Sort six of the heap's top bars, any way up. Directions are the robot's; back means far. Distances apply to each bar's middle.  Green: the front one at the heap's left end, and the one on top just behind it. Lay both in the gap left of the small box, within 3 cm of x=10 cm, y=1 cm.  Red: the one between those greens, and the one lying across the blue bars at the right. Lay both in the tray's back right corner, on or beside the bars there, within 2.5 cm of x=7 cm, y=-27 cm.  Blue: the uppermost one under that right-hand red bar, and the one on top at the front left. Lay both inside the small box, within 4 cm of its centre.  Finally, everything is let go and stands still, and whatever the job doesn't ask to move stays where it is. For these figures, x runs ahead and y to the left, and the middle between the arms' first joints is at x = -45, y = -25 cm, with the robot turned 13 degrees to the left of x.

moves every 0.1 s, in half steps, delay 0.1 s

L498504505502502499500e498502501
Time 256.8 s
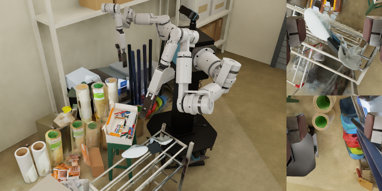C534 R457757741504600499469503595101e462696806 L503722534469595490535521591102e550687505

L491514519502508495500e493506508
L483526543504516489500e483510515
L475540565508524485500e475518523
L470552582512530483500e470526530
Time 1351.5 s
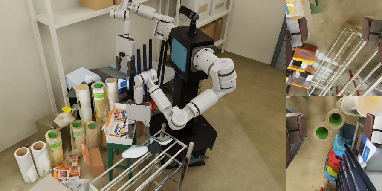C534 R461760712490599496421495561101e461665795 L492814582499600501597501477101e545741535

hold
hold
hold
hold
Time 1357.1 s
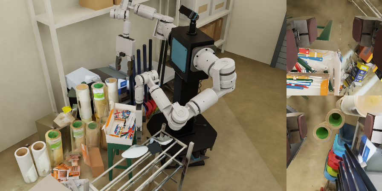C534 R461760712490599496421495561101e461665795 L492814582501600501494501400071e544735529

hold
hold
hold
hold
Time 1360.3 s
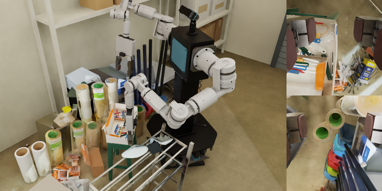C534 R461760712490599496421495561101e461665795 L478816580501599511494511401073e542732528

hold
hold
hold
hold
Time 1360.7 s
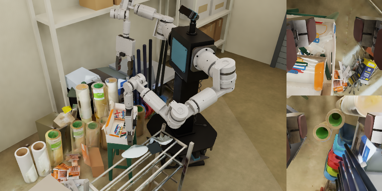C534 R461760712490599496421495561101e461665795 L478816580502599511493511401072e542731528

hold
hold
hold
hold
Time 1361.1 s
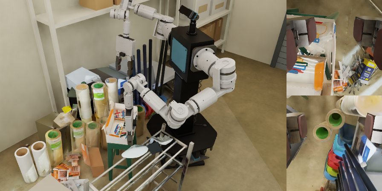C534 R461760712490599496421495561101e461665795 L478816580502599511493511401070e542731528

hold
hold
hold
hold
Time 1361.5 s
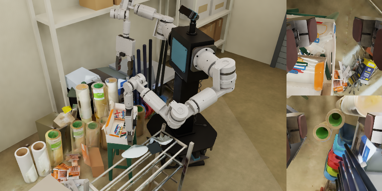C534 R461760712490599496421495561101e461665795 L478816580502599511493511401069e542731528

hold
hold
hold
hold
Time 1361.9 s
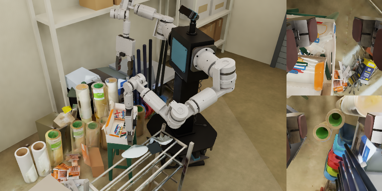C534 R461760712490599496421495561101e461665795 L478816580502599511493511401070e542731528

hold
hold
hold
hold
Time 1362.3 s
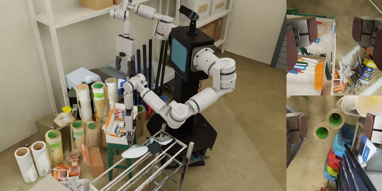C534 R461760712490599496421495561101e461665795 L478816580502599511493511401070e542731528

hold
hold
hold
hold
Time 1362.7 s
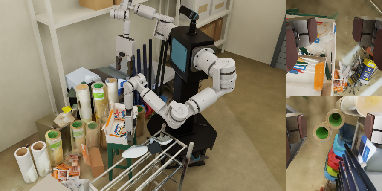C534 R461760712490599496421495561101e461665795 L478816580502599511493511401071e542731528

hold
hold
hold
hold
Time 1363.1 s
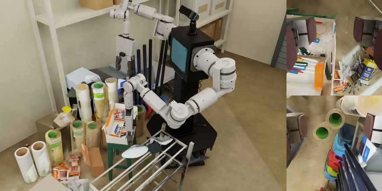C534 R461760712490599496421495561101e461665795 L478816580502599511493511401073e542731528

hold
hold
hold
hold
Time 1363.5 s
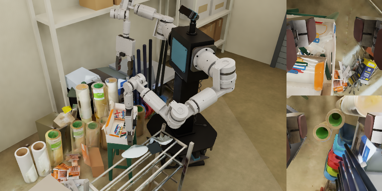C534 R461760712490599496421495561101e461665795 L478816580502599511493511401073e542731528

hold
hold
hold
hold
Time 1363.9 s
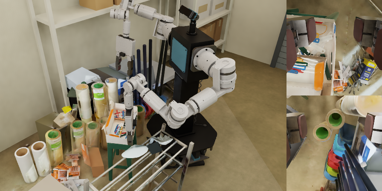C534 R461760712490599496421495561101e461665795 L478816580502599511493511401071e542731528

hold
hold
hold
hold
